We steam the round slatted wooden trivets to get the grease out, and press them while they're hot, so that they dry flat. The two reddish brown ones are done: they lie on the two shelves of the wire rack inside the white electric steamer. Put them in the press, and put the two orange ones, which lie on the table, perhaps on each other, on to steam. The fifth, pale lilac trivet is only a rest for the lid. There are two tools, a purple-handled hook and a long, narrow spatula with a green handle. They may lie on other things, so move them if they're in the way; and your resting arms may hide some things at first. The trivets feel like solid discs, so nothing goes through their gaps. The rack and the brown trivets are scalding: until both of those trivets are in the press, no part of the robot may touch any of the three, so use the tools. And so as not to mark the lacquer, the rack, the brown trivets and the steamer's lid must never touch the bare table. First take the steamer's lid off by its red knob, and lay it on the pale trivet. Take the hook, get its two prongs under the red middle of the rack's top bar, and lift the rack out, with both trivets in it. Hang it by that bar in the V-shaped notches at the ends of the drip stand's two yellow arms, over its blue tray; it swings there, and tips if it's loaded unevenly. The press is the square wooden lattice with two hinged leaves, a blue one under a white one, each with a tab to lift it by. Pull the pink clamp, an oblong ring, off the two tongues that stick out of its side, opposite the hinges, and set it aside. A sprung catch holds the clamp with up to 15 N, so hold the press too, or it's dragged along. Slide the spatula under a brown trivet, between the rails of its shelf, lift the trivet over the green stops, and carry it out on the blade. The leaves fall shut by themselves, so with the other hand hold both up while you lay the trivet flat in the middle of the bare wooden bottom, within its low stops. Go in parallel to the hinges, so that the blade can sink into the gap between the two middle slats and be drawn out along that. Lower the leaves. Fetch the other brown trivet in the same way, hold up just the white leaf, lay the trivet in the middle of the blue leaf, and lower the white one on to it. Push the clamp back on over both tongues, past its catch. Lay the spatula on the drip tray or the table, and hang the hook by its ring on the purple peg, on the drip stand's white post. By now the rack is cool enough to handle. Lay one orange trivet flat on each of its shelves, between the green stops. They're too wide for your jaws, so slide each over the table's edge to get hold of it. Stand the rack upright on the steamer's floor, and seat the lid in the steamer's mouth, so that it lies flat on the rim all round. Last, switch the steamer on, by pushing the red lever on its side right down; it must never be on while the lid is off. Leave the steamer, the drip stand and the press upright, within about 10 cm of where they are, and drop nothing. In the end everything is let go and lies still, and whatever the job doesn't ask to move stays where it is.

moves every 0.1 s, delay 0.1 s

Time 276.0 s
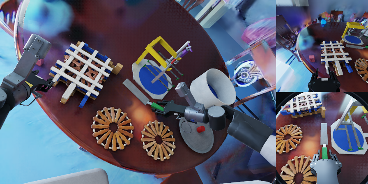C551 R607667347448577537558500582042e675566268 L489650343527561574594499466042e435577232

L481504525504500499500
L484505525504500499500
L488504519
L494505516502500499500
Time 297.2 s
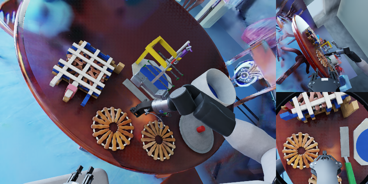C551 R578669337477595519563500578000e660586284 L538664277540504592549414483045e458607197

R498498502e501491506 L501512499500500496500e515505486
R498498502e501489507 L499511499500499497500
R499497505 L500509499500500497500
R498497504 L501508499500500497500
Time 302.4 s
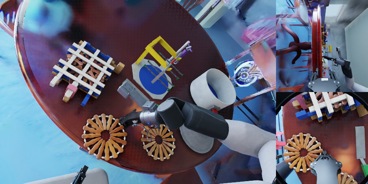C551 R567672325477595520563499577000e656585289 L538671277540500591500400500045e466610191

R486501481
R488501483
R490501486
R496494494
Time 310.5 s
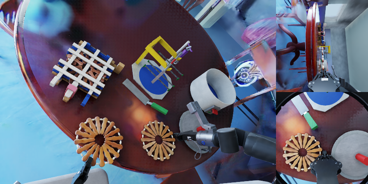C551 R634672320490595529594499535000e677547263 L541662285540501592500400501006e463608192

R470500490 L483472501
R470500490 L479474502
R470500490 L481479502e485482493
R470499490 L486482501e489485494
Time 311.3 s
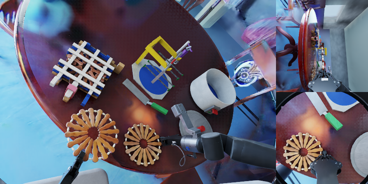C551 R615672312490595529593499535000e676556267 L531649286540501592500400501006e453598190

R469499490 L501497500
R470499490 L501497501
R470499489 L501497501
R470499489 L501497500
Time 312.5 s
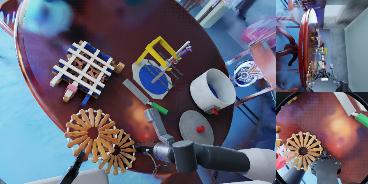C551 R586672302489595529593500536000e668581274 L531650285540501592500400501006e452598190

R499488511 L500497500
R501492508 L500497501
R501494507 L501497501
R500494506 L501497500
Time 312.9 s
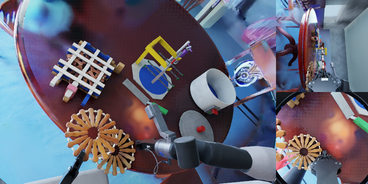C551 R586669304489595529593500536000e668580274 L531649285540501592500400501006e452598190

R499493506 L500497500
R500493506 L500497500
R500493506 L500497500
R500493507 L501497501
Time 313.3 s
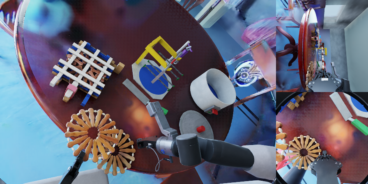C551 R586667306489595529593500536000e668579275 L531649285540501592500400501006e452598190

R499495505 L501497501
R499497503 L500497500
R499498501 L500498500
R499498501 L501498501
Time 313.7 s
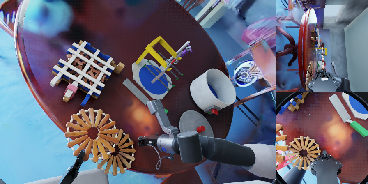C551 R586666307489595529593500536000e669579275 L531649285540501592500400501006e452598190

L501498501
L500498500
L500498500
L501498501
L501498501
L500498500
L500498500
L501498501
L501498501
hold
hold
L500498500
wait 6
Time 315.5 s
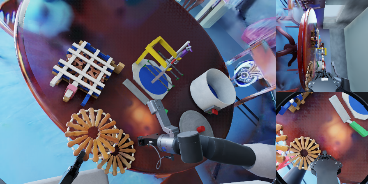C551 R586666307489595529593500536000e669577275 L531649286540500592500400500006e452598190

hold
R505491511500505503514
R511481523500509507509
R516472536502512510518
R520468541503513510511
R522467543503514510519
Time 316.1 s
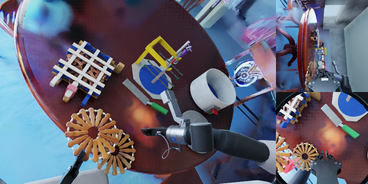C551 R589658316482594530597512523015e673568272 L531649286540500592500400500006e452598190

R522469544503514510513
R520474541502512509512
R517479536501510508506
R515482532500509507500
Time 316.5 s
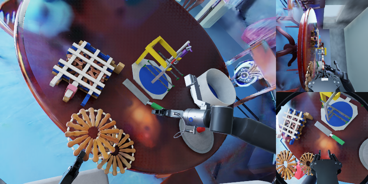C551 R596646331474590536596526506033e676555268 L531649286540500592500400500006e452598190

R514483532500509507500
R514483534500509508500
R514485533500508508500
R514485533500508508500
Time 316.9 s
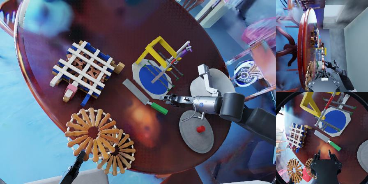C551 R602640343468587538593537494035e677552266 L531649286540500592500400500006e452598190

R514485533499509509500
R513485534499509509500
R512485534499508508500
R511485533500508509500
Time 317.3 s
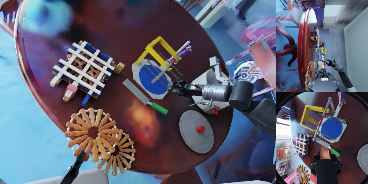C551 R607634356462583541586548482035e677553267 L531649286540500592500400500006e452598190

R511485533500509509500
R511488534501507508500
R506493519498506506500
R506494517495508508500e490571496
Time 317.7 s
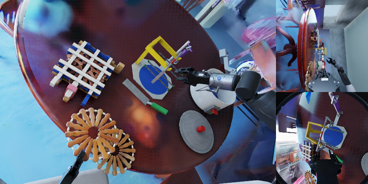C551 R611627369457578547579557476035e675558269 L531649286540500592500400500006e452598190

R507497515494509509500e485578496
R512498523495512512500e479576499
R512500525497511512500e479553504
R502499520499507509500
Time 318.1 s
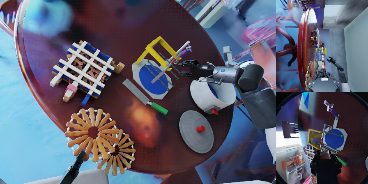C551 R614625376455576547570563466035e671579270 L531649286540500592500400500006e452598190

R498499516500504506500
R497504512499503504500e483524508
R497505507499502502500e483525505
R493503506499502504500
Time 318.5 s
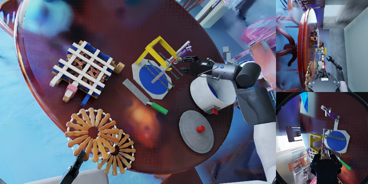C551 R614626382453573549563567461035e665588272 L531649286540500592500400500006e452598190

R495505505499502503500
R495507504499502503500e485519502
R495507503e482522502
R493505504500501504500
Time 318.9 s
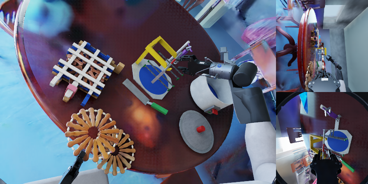C551 R613627384451572549560568459035e660594274 L531649286540500592500400500006e452598190

R495505504500502503500
R497505503
R497504502e489510502
R498503501e490509502
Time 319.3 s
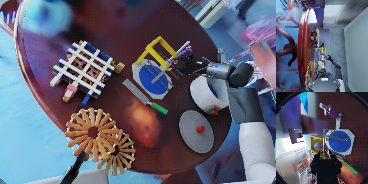C551 R612629385451571550558570458035e657597274 L531649286540500592500400500006e452598190

R497501500
R500501500
hold
hold
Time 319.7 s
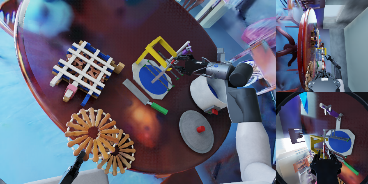C551 R611629385450571550558570458035e655599275 L531649286540500592500400500006e452598190

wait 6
R497504503
R495507506
R493506507
R495502505e488508505
R496502504e487509504
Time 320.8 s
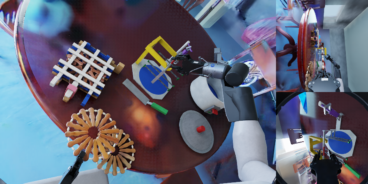C551 R610632387451571550558570458035e653600276 L531649286540500592500400500006e452598190

R495502505
R496503505
R496502504
R495503504
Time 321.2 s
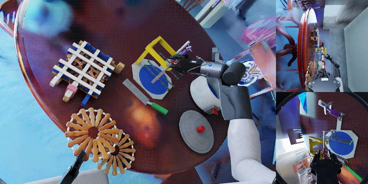C551 R609634389450571550558570458035e650603277 L531649286540500592500400500006e452598190

R496502503e491505504
R498500502500500501465e492505503
R499498502500500501465
R500498501500500501478
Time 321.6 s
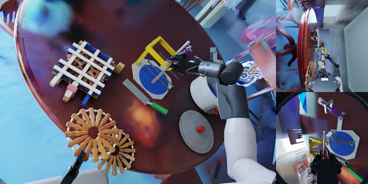C551 R608635389450571550557570458015e647604278 L531649286540500592500400500006e452598190

R500499500500500500493
R500499500500500500493
R500499500500500500493
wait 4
R500492501
R500485501
R501483501
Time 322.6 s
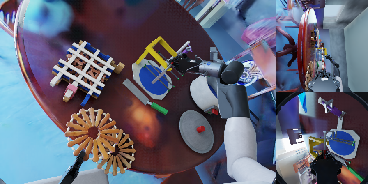C551 R608634389450571549557570457008e647604279 L531649286540500592500400500006e452598190

R501485501
R504490499
R506493498
R515497492
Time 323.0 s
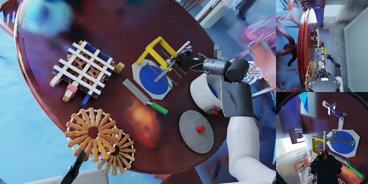C551 R608629389450571549557570457008e649603278 L531649286540500592500400500006e452598190

R521499486
R520500484
R515500484
R503500481
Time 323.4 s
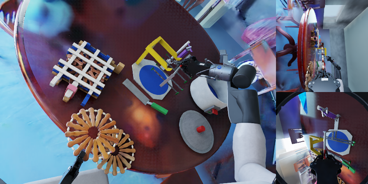C551 R615629383450571549557570457008e653603273 L531649286540500592500400500006e452598190

R495500480500501500493
R485501475
R479502471500501500493
R479503472
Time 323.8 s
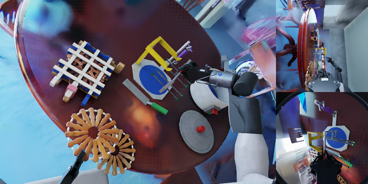C551 R612629375451571550557570456008e655604265 L531649286540500592500400500006e452598190

R480503472500501501493e505503474
R480503471e506502473
R478503468500500500493
R486502480
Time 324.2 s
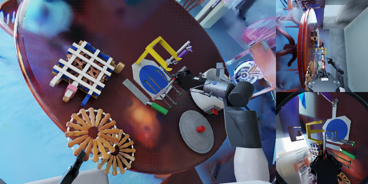C551 R604630363451571551556570456008e655607256 L531649286540500592500400500006e452598190

R483501481500501500493
R478500479
R470500473501500501493e500502482
R481501483e504497488
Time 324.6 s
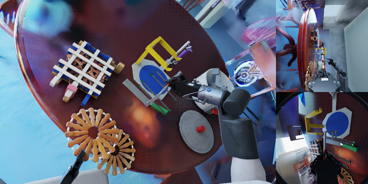C551 R596630355453571552555570455008e653609250 L531649286540500592500400500006e452598190

R478501489500500500493
R470499493500502500493
R460496491501501502493
R473496494
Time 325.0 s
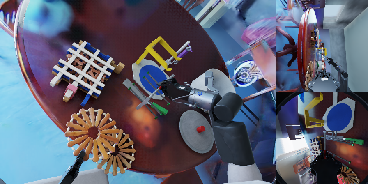C551 R586631351454571553554570453008e652610249 L531649286540500592500400500006e452598190

R474496498501500501493e500499512
R469496502501502500493e498500521
R461494502502501501493
R473495501
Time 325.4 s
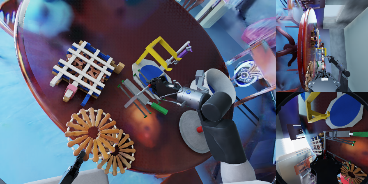C551 R575631350455571554553570452008e650611253 L531649286540500592500400500006e452598190

R472495501e493501519 L502498500
R468496502501501500493e490501524 L504496499500502500495
R462495502501501500493 L504494499500503500495
R473495502 L502496499
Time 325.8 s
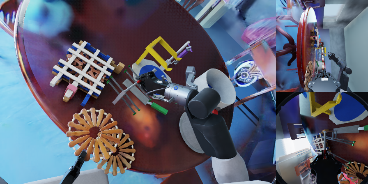C551 R564630350456571556552570451008e646613260 L532648285542500591500400500006e452597190

R475495502 L503496499500502500495
R477497503501502501493e491499519 L504496499
R474496501e492497520 L503496500500502500495
R481496502 L502497500
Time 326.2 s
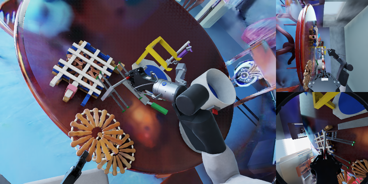C551 R553630350456570556550571450008e640615267 L533646285544500590500400500006e451596190

R485496503 L502497499
R490497502 L502498499
R492497502501501500493e501495511 L502498499500501500495
R492498502e502493513 L502498499500502500495
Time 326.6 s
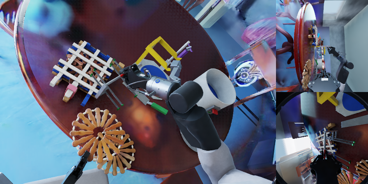C551 R548629351456570556550571451008e637614271 L533645285545500589500400500006e450596190

R492497502 L502498499
R492497502 L502498500
R492498502 L502497500500502500495
R492498501500501501493e501494511 L502497500
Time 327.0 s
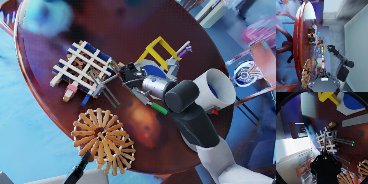C551 R546629351457570557550571451008e637613274 L534644284547500588500400500006e450595191

R494498501e504492512 L501498500
R498497503
R499497503
R500498502
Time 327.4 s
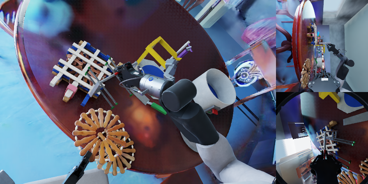C551 R544629351457570557549571450008e637611277 L535643284548500588500400500006e449595191

R500498502
R500498502
R500499502
R500499502
R500498501
R500498501
R500498501
R500498501
R500498501
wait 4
L504500506
L508501513500501500495
L513500523501502500495
L516501530
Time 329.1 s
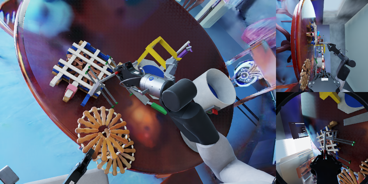C551 R544629351457570557549571450008e637611277 L537644288549500587500400500006e450597192

L510499520
L511499521501501500495
L515502527501502500495
L511499522
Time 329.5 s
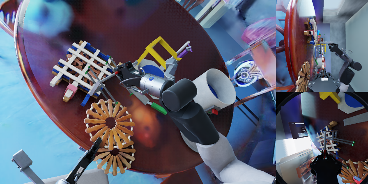C551 R544629351457570557549571450008e637611277 L542644297551500586501400500006e454603197

L509500523
L512502529
L509498522
L507498522
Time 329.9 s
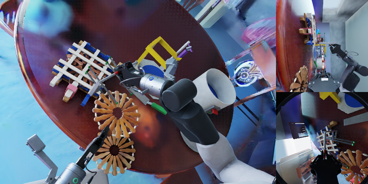C551 R544629351457570557549571450008e637611277 L547644307551499586500400499006e459609202

L508501528500499500495
L506498533501497500495e519515512
L503498529501497500495e518513509
L500499520
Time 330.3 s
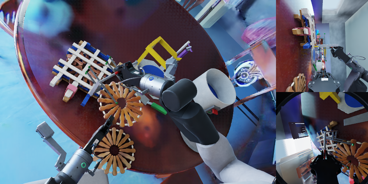C551 R544629351457570557549571450008e637611277 L550644317549499587501400498006e464614207

L496500515500498500495
L493500514500497500495
L493500513500497500495
L495500511500497499495
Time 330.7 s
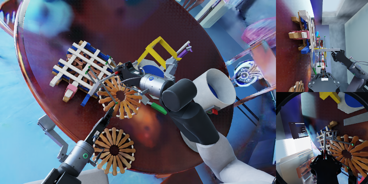C551 R544629351457570557549571450008e637611277 L549644323547499588501400498006e467616209

L497500507
L497500506
L495500507500499500495
L495500508500498500495
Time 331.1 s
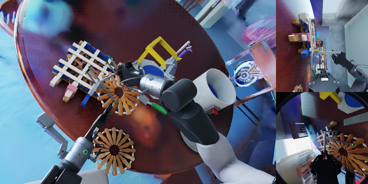C551 R544629351457570557549571450008e637611277 L547644326545499589501400498006e467616210

L496500507
L496500506
L497501504
L499501502
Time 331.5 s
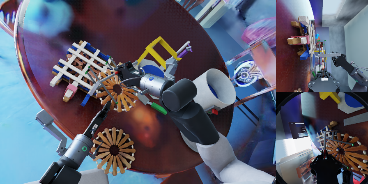C551 R544629351457570557549572450008e637611277 L546644328544499590501400498006e468616211

hold
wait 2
L496500505499499499495
L492500509
L491499511499500499495
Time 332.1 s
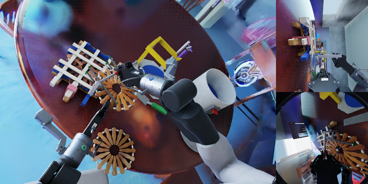C551 R544629351457570557549572450008e637611277 L545644329543499590500400499006e468616212

L491500511
L493501507
L493502506499499499495
L494503505
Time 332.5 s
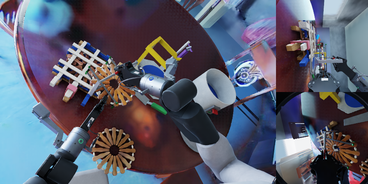C551 R544629351457570557549572450008e637611277 L542644333543500590499400500006e467616213

L495502504499500499495
L496502504
L495501504
L496501503
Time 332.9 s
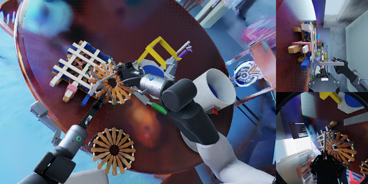C551 R544628351457570557549572450008e637611277 L541645334543500590497400502006e467616214

L498501502
L498502501501500501495
L499502500
L500503500502500502495
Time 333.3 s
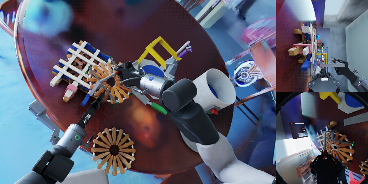C551 R544628351457570557549572450008e637611277 L540645335543500590498400501006e467616214

L501504500503500503495
L501504499
L501502499
hold
